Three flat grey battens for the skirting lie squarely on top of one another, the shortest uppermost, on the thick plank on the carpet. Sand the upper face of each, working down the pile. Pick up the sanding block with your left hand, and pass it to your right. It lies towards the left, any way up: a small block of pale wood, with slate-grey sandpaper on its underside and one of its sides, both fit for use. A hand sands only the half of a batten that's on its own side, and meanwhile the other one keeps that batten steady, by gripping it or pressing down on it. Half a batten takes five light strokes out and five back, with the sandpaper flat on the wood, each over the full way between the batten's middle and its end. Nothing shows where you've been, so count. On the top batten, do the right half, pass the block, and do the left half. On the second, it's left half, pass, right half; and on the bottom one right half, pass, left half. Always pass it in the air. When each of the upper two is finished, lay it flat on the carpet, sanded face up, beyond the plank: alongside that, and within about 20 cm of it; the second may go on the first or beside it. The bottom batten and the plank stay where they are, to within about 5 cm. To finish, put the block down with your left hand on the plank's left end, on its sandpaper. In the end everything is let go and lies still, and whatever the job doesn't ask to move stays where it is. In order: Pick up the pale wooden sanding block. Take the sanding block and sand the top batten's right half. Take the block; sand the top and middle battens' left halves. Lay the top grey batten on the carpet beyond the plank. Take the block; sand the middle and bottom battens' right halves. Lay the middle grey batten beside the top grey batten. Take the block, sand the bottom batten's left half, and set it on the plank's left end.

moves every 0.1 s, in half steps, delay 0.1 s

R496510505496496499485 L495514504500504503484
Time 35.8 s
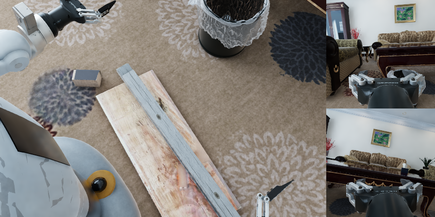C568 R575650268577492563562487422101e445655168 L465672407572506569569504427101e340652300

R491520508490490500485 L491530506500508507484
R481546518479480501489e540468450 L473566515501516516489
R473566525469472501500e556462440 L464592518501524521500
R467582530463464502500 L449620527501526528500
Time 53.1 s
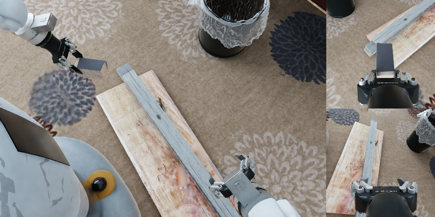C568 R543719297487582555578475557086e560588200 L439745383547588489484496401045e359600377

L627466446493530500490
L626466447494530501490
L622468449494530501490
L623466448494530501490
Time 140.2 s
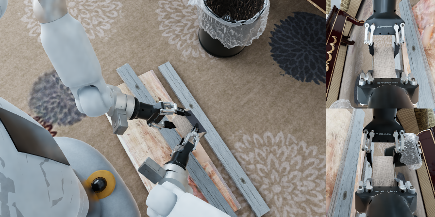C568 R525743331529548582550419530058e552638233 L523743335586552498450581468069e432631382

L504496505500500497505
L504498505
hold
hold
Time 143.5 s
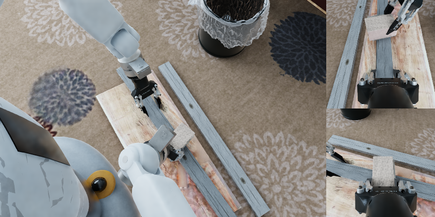C568 R515761325535585539573501432058e530664221 L496768351527586458417499445048e434622385

R494502501
R493502500
R494502501
hold
hold
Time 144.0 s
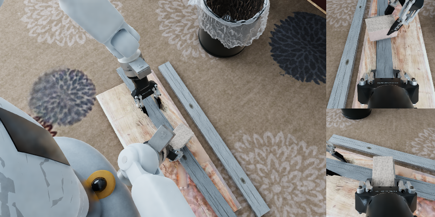C568 R514761325534585539573501432058e530664221 L496768351527586458417499445048e434622385

hold
hold
R500502500500500500504
R500504500
hold
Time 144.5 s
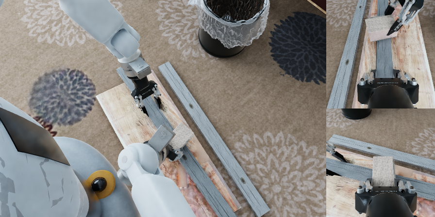C568 R514761325534585539573502432058e530664221 L496768351527586458417499445048e434622385

R500504497
R500504497
R500504497
R500504497
R500504497
R500504497
R500504497
R500504497
R500504497
R500504497
R500504497
R500504497
R500504497
R500504497
R500496497
R500490497
R500490497
R502494501
R503496502
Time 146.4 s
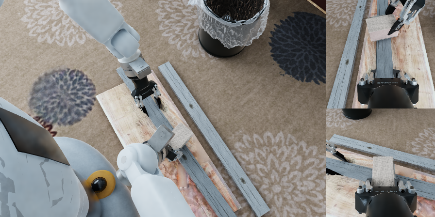C568 R514761325534586539573502432058e530664221 L496768351527586458417499445048e434622385

R504496501
R504496501
R504496501
R503496502
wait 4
R500506500
R500510500
R514510478498510499500
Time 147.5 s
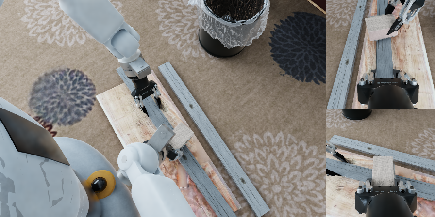C568 R514761325534585539573501432058e530664220 L496768351527586458417499445048e434622385

R524508458497520498500
R548508424496534499500
R567504402500544500500
R579504389500544500500
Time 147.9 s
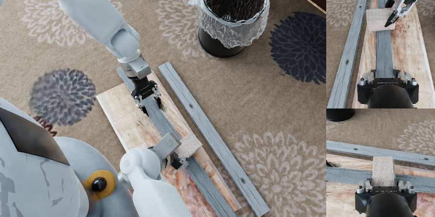C568 R520761317540585533563500422058e529664217 L496768351527586458417499445048e434622385

R574504390499538502500
R576504390497530500500
R579504389498522499500
R579504387500514500500e528442423
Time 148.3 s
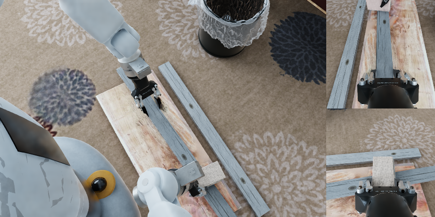C568 R540762292549585519537500407059e532658200 L496768351527586458417499445048e434622385

R575504381499506502500e529432422
R576502377497498500500
R574502376498494499500
R552504402500494500500
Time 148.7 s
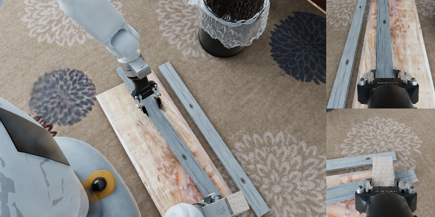C568 R557761270549585519535501406058e536645185 L496768351527586458417499445048e434622385

R533504427500494503500
R498504476502490504500
R476504502500486503500
R444506543502472501500
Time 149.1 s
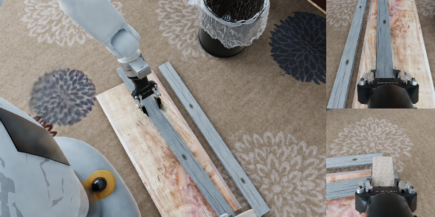C568 R562761259547585523540502409058e537636177 L496768351527586458417499445048e434622385

R434504568500464500500
R424504590502460501500
R423502597502460501500e517524551
R425502599502466501500e518528559
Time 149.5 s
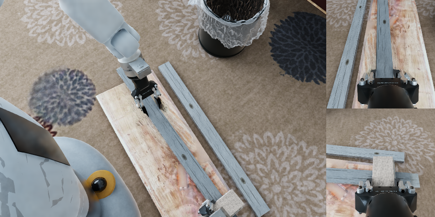C568 R549762274540585534562502422058e538640181 L496768351527586458417499445048e434622385

R424502600500470500500
R426502600500478500500
R429502599500484500500
R428502601500492500500
